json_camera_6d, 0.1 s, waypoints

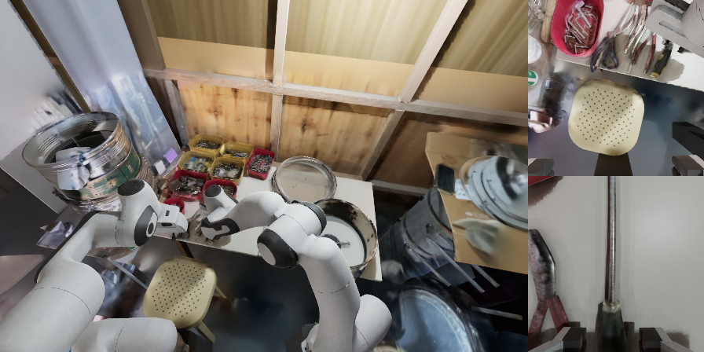R -216 241 1181, -3 64 77, 90 35 -26, 36. L -371 210 868, -3 64 77, 100 -1 4, 78. Camera 1114, 3 -64 -77
{"right": {"position": [-0.216, 0.241, 1.181], "rotation": [0.436, -0.683, 0.586, 0.899, 0.354, -0.256], "gripper": 0.036}, "left": {"position": [-0.371, 0.210, 0.868], "rotation": [-0.035, -0.769, 0.638, 0.999, -0.011, 0.042], "gripper": 0.078}}

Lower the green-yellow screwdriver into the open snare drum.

{"right": {"position": [-0.220, 0.251, 1.191], "rotation": [0.436, -0.683, 0.586, 0.899, 0.355, -0.256], "gripper": 0.037}, "left": {"position": [-0.371, 0.210, 0.868], "rotation": [-0.035, -0.769, 0.638, 0.999, -0.011, 0.042], "gripper": 0.078}}
